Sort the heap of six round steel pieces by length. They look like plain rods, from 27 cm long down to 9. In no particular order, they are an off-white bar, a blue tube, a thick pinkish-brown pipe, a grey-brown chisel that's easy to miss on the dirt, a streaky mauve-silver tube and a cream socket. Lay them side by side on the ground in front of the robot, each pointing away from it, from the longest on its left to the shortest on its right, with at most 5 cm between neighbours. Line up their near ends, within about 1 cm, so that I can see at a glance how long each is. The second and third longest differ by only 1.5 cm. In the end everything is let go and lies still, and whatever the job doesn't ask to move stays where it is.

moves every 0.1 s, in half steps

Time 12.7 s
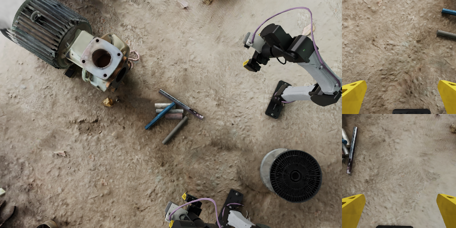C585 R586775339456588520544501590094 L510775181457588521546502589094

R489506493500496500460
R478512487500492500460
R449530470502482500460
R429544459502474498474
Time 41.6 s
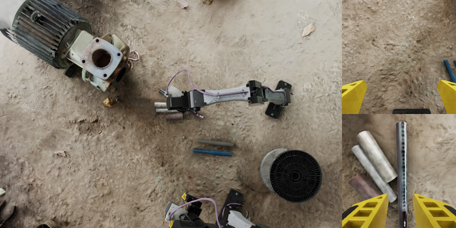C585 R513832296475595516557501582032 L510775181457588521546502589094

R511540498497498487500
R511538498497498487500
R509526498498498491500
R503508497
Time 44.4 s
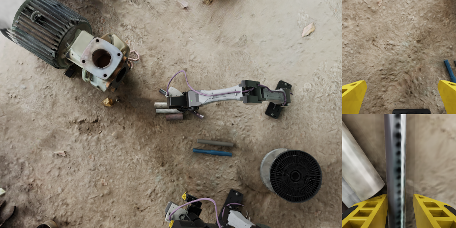C585 R516850298480597513555500584032 L510775181457588521546502589094

R508502510
R508500510
R508500510
R508500510
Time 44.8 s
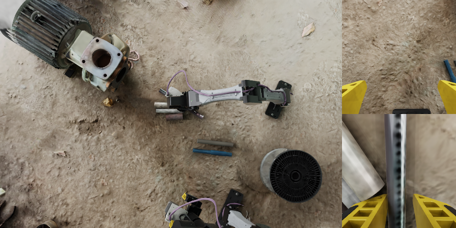C585 R516850298480597513555500584032 L510775181457588521546502589094

R508500510
R506500510
R505500507
R503498503
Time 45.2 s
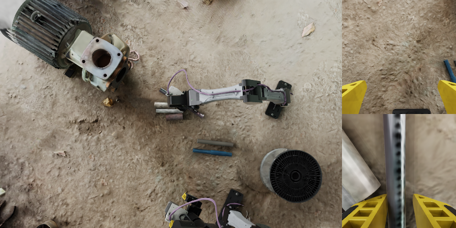C585 R516850299480597513555500583032 L510775181457588521546502589094

hold
hold
hold
hold
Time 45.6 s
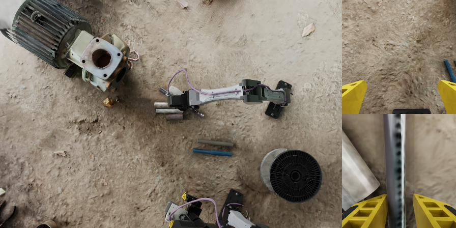C585 R517850299480597513555500583032 L510775181457588521546502589094

hold
R502500500500500500468
R502500500500500500468
R500500498500500500479
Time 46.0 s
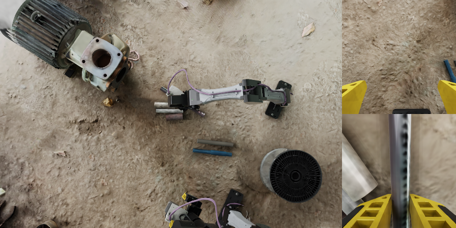C585 R517850300480597514555499583022 L510775181457588521546502589094

R498500498500500500479
R498500498500500500479
R498488498
R497476497
R495452497
R495428497
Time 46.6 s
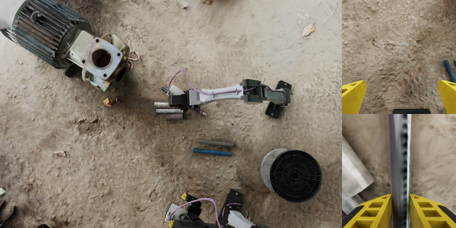C585 R519849300484598515555497583022 L510775181457588521546502589094

R490402491498498508490
R485382486497498512490
R496372456497494514490
R506364428497488514490
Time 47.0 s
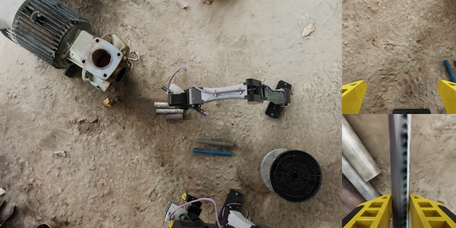C585 R519838299484598515554496584022 L510775181457588521546502589094

R524380385497482514490
R534400350497476512490
R545436330496474509490
R550468325497476505490
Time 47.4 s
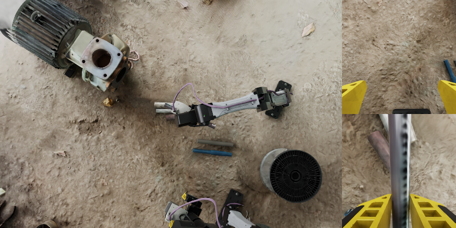C585 R524827279480597512543497590022 L510775181457588521546502589094

R551486329497478503490
R551488333497480505490
R544484342496482507490
R539484349496482509490
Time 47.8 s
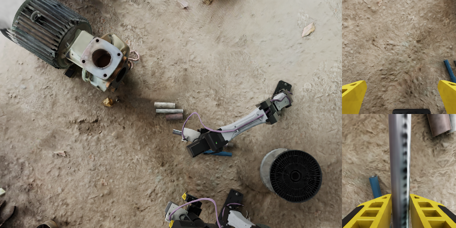C585 R537826248480598508525497597022 L510775181457588521546502589094

R527484365496486509490
R520496377498488508490
R517508399499492504490
R517512416502494502490
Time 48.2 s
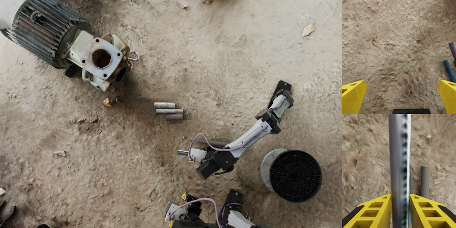C585 R541824230477597504515500599022 L510775181457588521546502589094

R512518439500496502490
R505522452
R499538469
R491556475499502504490
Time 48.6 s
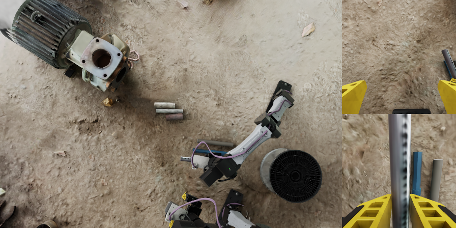C585 R545827223478597504512498599022 L510775181457588521546502589094

R490578481
R486578478496502507490
R481568475493502511490
R476550470491502514490
